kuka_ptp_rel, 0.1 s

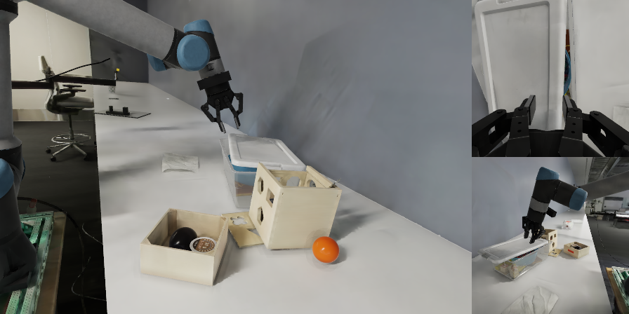R joints -176 -84 102 -128 -101 115, 583 130 189, 34 -17 -92, -85 36 -38, 36. Camera 208 -633 367, 45 84 -31, 89 -44 8

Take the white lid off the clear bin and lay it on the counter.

PTP_REL {A1 -0.11, A2 1.17, A3 0.95, A4 -2.13, A5 0.04, A6 -0.12}
GRIP(36.1)
